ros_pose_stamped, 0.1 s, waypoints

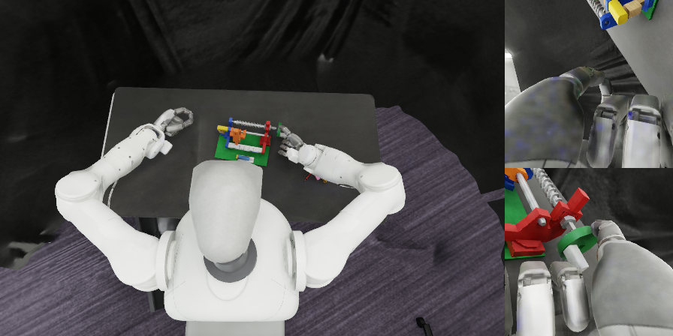R 508 -180 76, 65 76 2, -4 1 100, 55, tips -45 -68 200, -43 -134 199, -17 -77 100, 3 -78 93, 23 -84 83. L 548 168 134, 16 -92 -36, 85 32 -42, 0, tips -37 90 189, -37 96 189, -20 75 101, 1 77 96, 18 80 85. Camera -9 -42 1240, 30 -2 -95, -2 -100 1
right_pose: {position: {x: 0.5085, y: -0.1804, z: 0.0758}, orientation: {x: 0.233, y: 0.661, z: 0.665, w: 0.258}}
right_gripper: {position: 0.0549}
right_thumb: {thumb_x: -0.0452, thumb_y: -0.0675, thumb_z: 0.2002}
right_index: {index_x: -0.0425, index_y: -0.1342, index_z: 0.1986}
right_middle: {middle_x: -0.0172, middle_y: -0.0773, middle_z: 0.0998}
right_ring: {ring_x: 0.0027, ring_y: -0.0784, ring_z: 0.0932}
right_little: {little_x: 0.0226, little_y: -0.0837, little_z: 0.0834}
left_pose: {position: {x: 0.5477, y: 0.1683, z: 0.1342}, orientation: {x: 0.368, y: 0.738, z: -0.453, w: 0.338}}
left_gripper: {position: 0.0000}
left_thumb: {thumb_x: -0.0374, thumb_y: 0.0905, thumb_z: 0.1892}
left_index: {index_x: -0.0373, index_y: 0.0955, index_z: 0.1885}
left_middle: {middle_x: -0.0197, middle_y: 0.0750, middle_z: 0.1006}
left_ring: {ring_x: 0.0008, ring_y: 0.0770, ring_z: 0.0956}
left_little: {little_x: 0.0181, little_y: 0.0803, little_z: 0.0854}

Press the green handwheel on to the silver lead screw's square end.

right_pose: {position: {x: 0.5082, y: -0.1804, z: 0.0758}, orientation: {x: 0.231, y: 0.663, z: 0.665, w: 0.256}}
right_gripper: {position: 0.0113}
right_index: {index_x: -0.0424, index_y: -0.1338, index_z: 0.1986}
left_pose: {position: {x: 0.5529, y: 0.1505, z: 0.1254}, orientation: {x: 0.376, y: 0.738, z: -0.454, w: 0.328}}
left_ring: {ring_x: 0.0008, ring_y: 0.0769, ring_z: 0.0957}
left_little: {little_x: 0.0180, little_y: 0.0804, little_z: 0.0853}
